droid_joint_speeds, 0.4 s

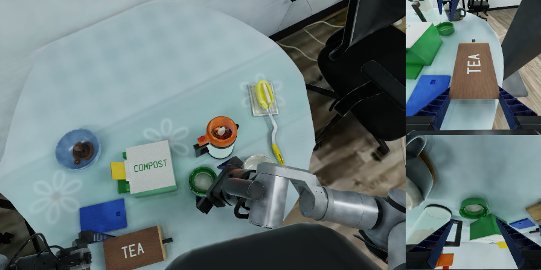R joints -29 -42 48 -126 -27 75 119, 325 -54 60, 32 27 -91, -65 76 0, 102. L joints -41 82 -97 -89 1 -44 64, 196 239 21, 3 -82 -57, -100 -3 0, 92. Camera 148 7 867, 37 -9 -92, -23 -97 0

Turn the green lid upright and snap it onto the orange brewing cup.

[-0.02, 0.04, 0.02, 0.08, 0.02, -0.03, -0.02, 0.00, -0.01, -0.01, 0.00, 0.00, -0.02, 0.00, -0.01, 0.00]
